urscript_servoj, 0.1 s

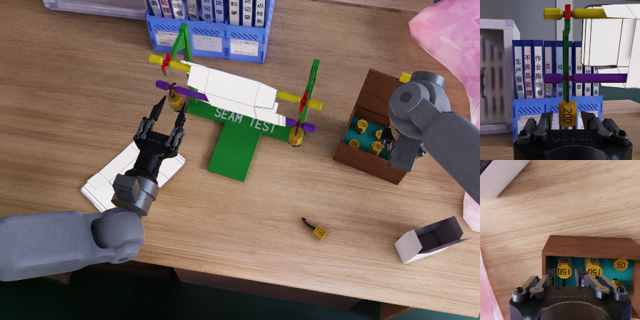R joints 37 62 -98 73 -14 34 -54, 619 -240 92, 19 -11 -98, 18 98 -7, 29. L joints 6 -25 79 -108 -60 -35 -52, 596 247 167, 100 -10 0, -10 -100 0, 44. Camera 92 -6 1163, 38 8 -92, 21 -98 0
servoj([0.6497, 1.0893, -1.7048, 1.2705, -0.2367, 0.5900, -0.9352]) # right
rq_move(183) # right
servoj([0.1082, -0.4389, 1.3752, -1.8865, -1.0532, -0.6171, -0.9061]) # left
rq_move(146) # left

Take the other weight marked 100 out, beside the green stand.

servoj([0.6704, 1.0839, -1.6917, 1.2750, -0.2218, 0.6045, -0.9555]) # right
rq_move(184) # right
rq_move(144) # left
